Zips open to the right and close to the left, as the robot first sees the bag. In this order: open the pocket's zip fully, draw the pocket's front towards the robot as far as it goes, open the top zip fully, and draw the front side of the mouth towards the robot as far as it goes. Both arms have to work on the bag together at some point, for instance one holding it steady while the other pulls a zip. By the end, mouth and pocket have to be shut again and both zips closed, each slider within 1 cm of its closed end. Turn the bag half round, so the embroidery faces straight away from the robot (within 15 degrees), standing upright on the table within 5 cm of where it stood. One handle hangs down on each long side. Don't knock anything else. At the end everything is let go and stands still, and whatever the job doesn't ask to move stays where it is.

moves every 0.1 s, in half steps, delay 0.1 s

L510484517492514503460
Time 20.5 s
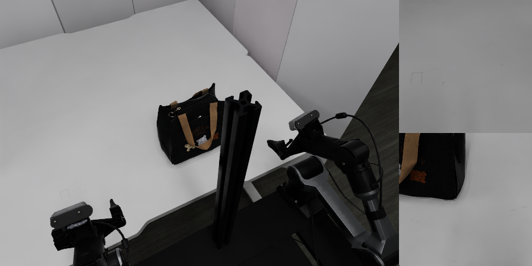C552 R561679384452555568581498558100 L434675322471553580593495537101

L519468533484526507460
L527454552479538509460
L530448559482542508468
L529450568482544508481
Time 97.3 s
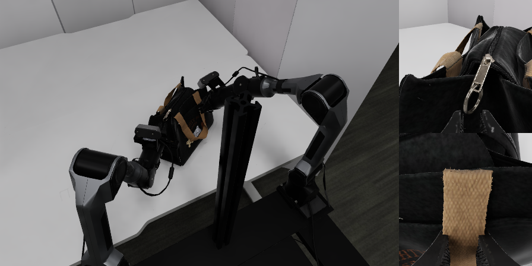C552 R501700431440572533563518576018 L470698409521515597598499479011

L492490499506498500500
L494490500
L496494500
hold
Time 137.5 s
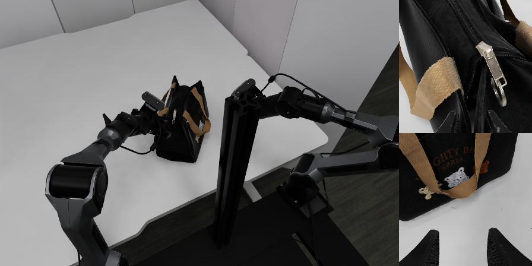C552 R527682405448573544565500576033 L470694410536568563580513441017

L506502491500482500490
L506502491500482500490
L508502490498482499490
L507500492498484499490
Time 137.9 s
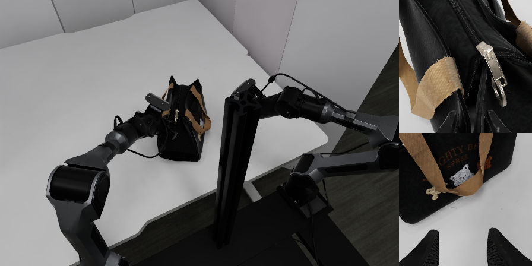C552 R527682405448573544565500576033 L472694409529568567585513449016

L505502493500486500490
L502502494500488500490
L502502494500488500490
L502502494500488500490
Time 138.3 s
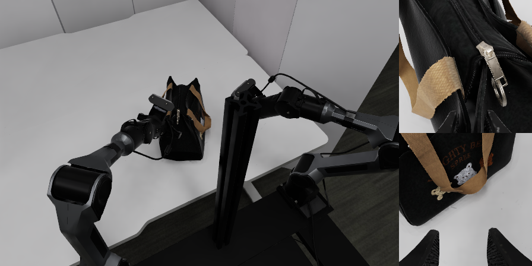C552 R527682405448573544565500576033 L474694408524569569589513456016

L502502494500488500490
L502502494500488500490
L504502495499490502490
L504502495499490502490
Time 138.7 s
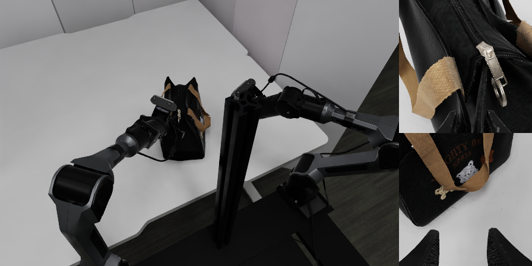C552 R527682405448573544565500576033 L475694408520568570591513461016

L503502497499490502490
L507502499499484502490
L511502500499478502490
L513502501499474502490
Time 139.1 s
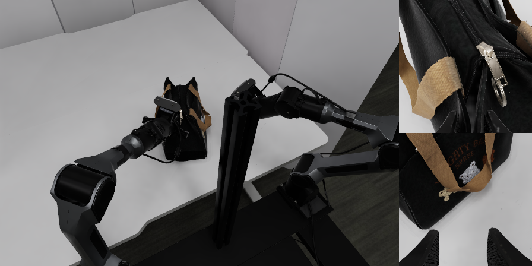C552 R527682405448573544565500576033 L478694407516568571593513467016

L510500502499472502490
L516500504499462502490
L524502505499454502490
L525500508501452503490
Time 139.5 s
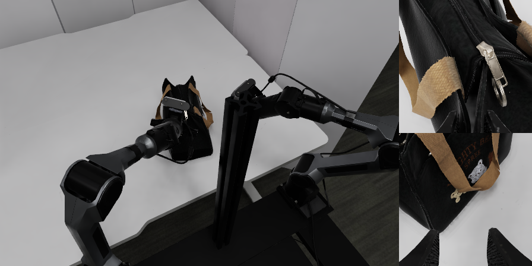C552 R527682405448573544565500576033 L483694407505569572597513480016

L517500507501454503490
L510500506501460503490
L499502504501472503490
L496502505500478504490
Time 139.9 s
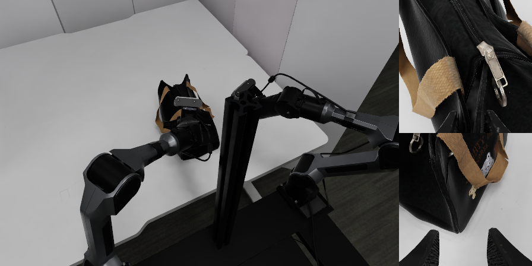C552 R527682405448573544565500576033 L489694408490568572599514501016

L498502506499478504490
L500502506499476504490
L500502504499476504490
L501502503499476504490
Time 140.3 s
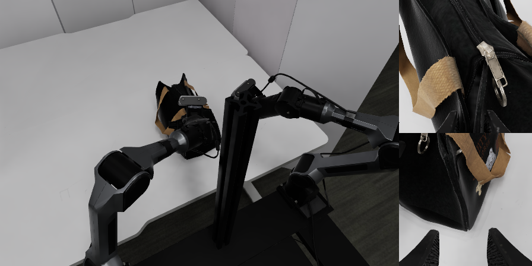C552 R527682405448573544565500576033 L491694409483569571598514510016

L496502500500480504490
L492502499500486504490
L487502499500490504490
L485502500500492504490
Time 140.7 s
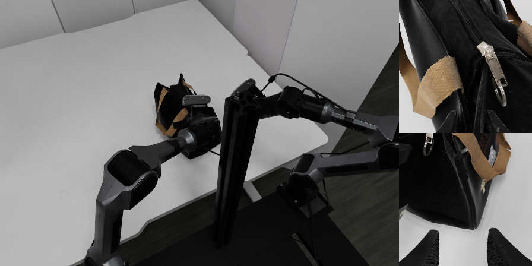C552 R527682405448573544565500576033 L493694410478568569597514517016

L485502500500494504490
L485502500499494502490
L486502499499494502490
L487502499
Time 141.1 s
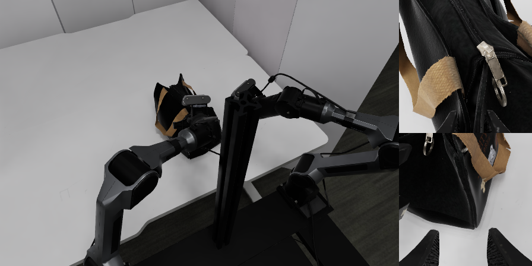C552 R527682405448573544565500576033 L493694410477568569597514518016

L489502500
L491502501
L493502501
L494502500
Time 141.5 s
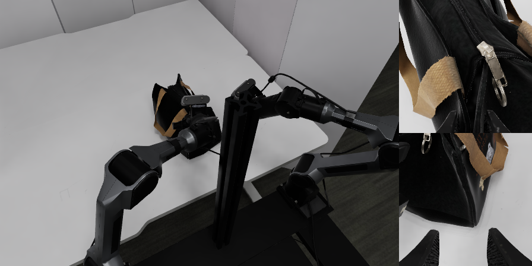C552 R527682405448573544565500576033 L492694409476568569597514520016

L496502500
L496502500
hold
L498502499499500502521
L498502499499500502521
L500502500499500502515
L506498500
L511496500
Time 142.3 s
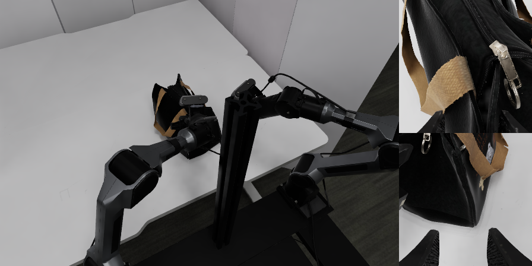C552 R527682405448573544565500576033 L490695410473569568596516522035

L511496500
L509496499
L510478476
L510460454
L507446438
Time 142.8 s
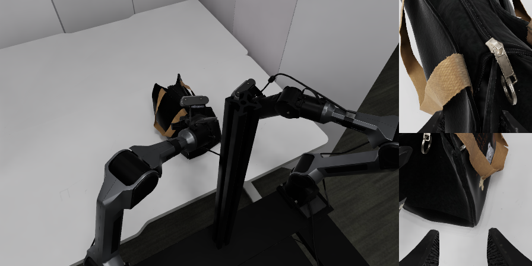C552 R527682405448573544565500576033 L491694408474568568596516521035

L486442432504502495500
L470448430503502493500
L460454432504502491500
L454458438504502489500
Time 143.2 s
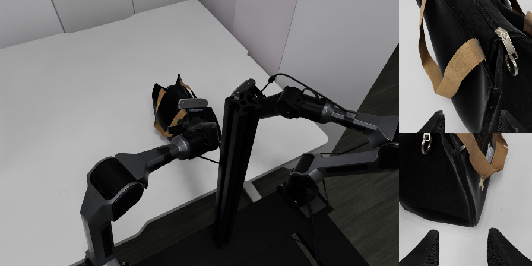C552 R527682405448573544565500576033 L489686398477568570597515518035

L446464440504502489500
L446468442504502489500
L444472447504504489500
L440476450504504489500
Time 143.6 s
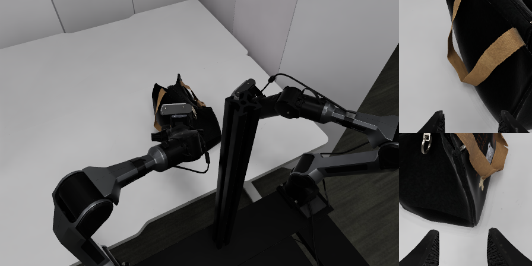C552 R527682405448573544565500576033 L479679387479567571598512518035

L439480454504504489500
R487506495495506496500 L432482455504504491500
R477510489488512493500 L429484457503504493500
R470510488484518491500 L431486457503504493500
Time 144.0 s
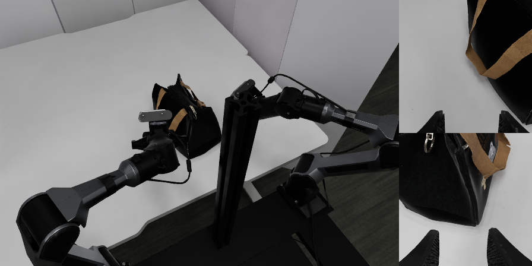C552 R527682404449574543565501576033 L468676379483566573598507516035

R462506491488524491500 L430488459503504493500
R458502492492528493500 L428490460503504493500
R457498494495530496500 L431492462503504493500
R455494495500530500500 L429492463503504493500
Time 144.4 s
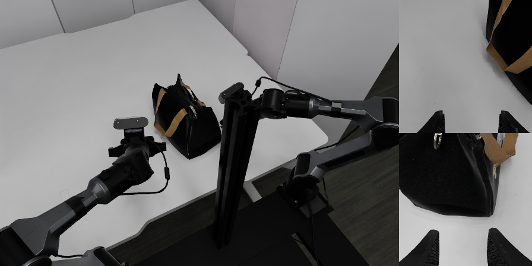C552 R520684401458580543574503567033 L456674373486565575599504515035

R452486491505530504500 L429494463503506493500
R450484491509528506500 L432494466503506493500
R447480487511528511500 L461494478502506494500
R448478486512526513500 L488494491504506495500
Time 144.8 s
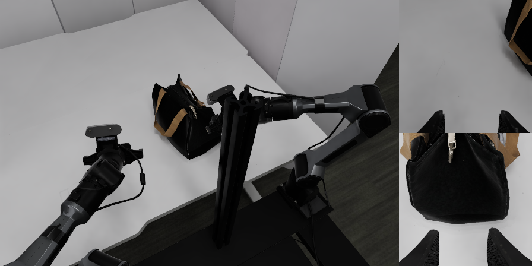C552 R512682399463579550583504555033 L442673367488566574599502514035

R451476487511524515500 L503496499504504495500
R468482494509516510500 L504496501504502495500
R475484497509512510500 L504496501
R478486496510508508500 L504494501
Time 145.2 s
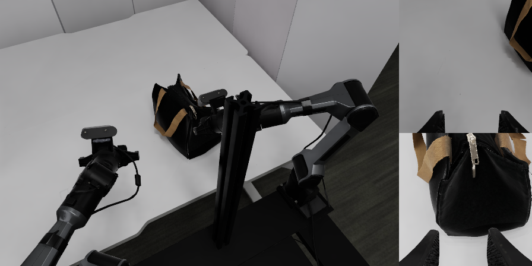C552 R505680396463573557588508546033 L441673366490566575599501513035

R477486493509508510500 L504496501
R479486494507508509500
R481488494506508507500
R482488497506506507500
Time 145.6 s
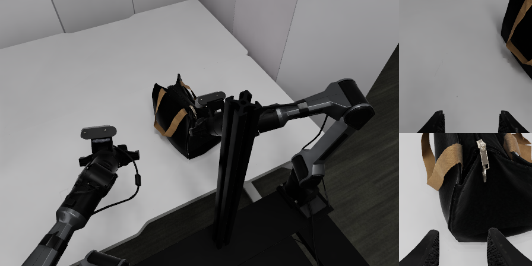C552 R502678394462570560589512543033 L442673366491565576599499512035

R484488498507506505500
R484488498507506505500
R487490499507506505500
R491494501506504502500
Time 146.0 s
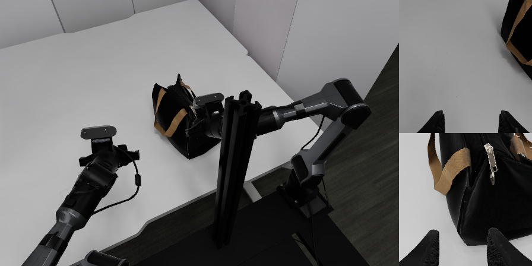C552 R500677392461568562590514541033 L442673366491565576599499512035

R495496502
R496496505
R496496505
R496496505
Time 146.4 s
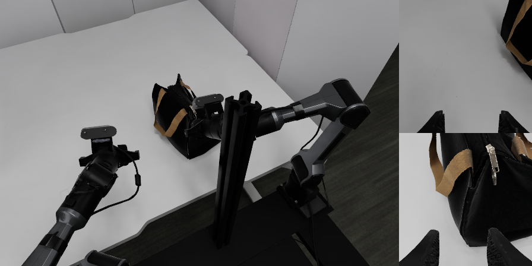C552 R499677392461567563590515541033 L442673366491565576599499512035

R499496504
hold
hold
hold
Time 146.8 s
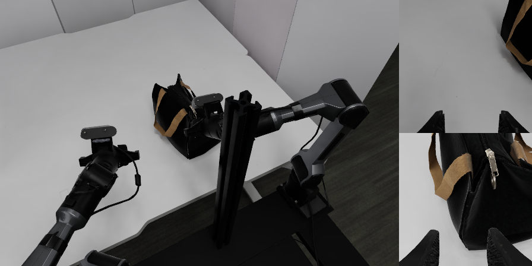C552 R499676393461566564591514540033 L442673366491565576599499512035

hold
R489520522500510500500
R479540541500520500500
R477544547500522500500
R476544549499522502500
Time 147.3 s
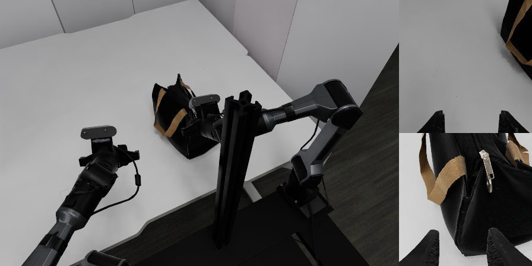C552 R498680397467566568593512534033 L442673366491565576599499512035

R476540544499520504500
R477536540498518506500
R482530534498516506500
R484524528499512504500
